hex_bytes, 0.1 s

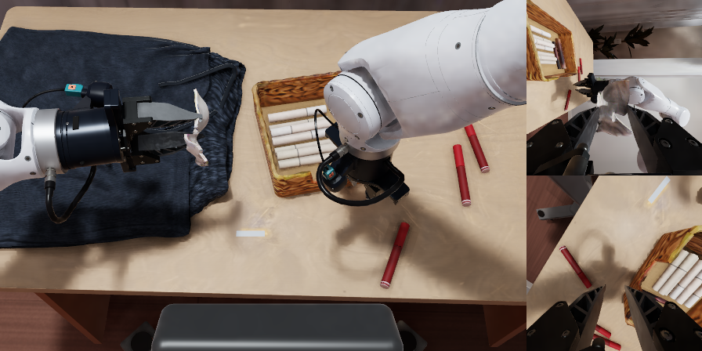R 138 760 397, 7 100 4, -62 1 79, 27. L -89 577 380, 99 8 13, 8 -100 2, 38. Camera 851, -1 88 48, 100 1 0

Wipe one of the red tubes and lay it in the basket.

8107468187EE81E74DA9D800800800800800800FFF
